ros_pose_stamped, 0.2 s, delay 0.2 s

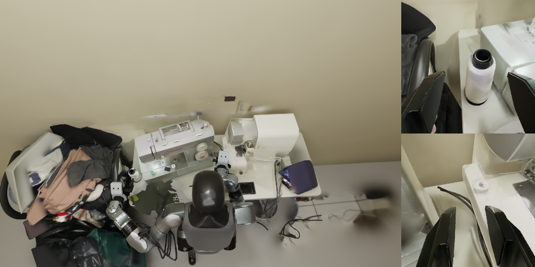R 325 -75 152, 91 -10 -41, -12 -99 -3, 28. L 172 411 139, 94 -4 -33, -3 -100 2, 60. Camera -132 46 1182, 49 0 -87, 3 -100 2
right_pose: {position: {x: 0.3246, y: -0.0746, z: 0.1516}, orientation: {x: 0.838, y: -0.060, z: 0.543, w: 0.022}}
right_gripper: {position: 0.0280}
left_pose: {position: {x: 0.1720, y: 0.4115, z: 0.1388}, orientation: {x: 0.816, y: -0.008, z: 0.578, w: 0.016}}
left_gripper: {position: 0.0598}

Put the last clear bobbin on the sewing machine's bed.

right_pose: {position: {x: 0.3454, y: -0.0898, z: 0.1458}, orientation: {x: 0.837, y: -0.087, z: 0.538, w: 0.045}}
right_gripper: {position: 0.0288}
left_pose: {position: {x: 0.1721, y: 0.4113, z: 0.1388}, orientation: {x: 0.816, y: -0.009, z: 0.577, w: 0.016}}
left_gripper: {position: 0.0607}
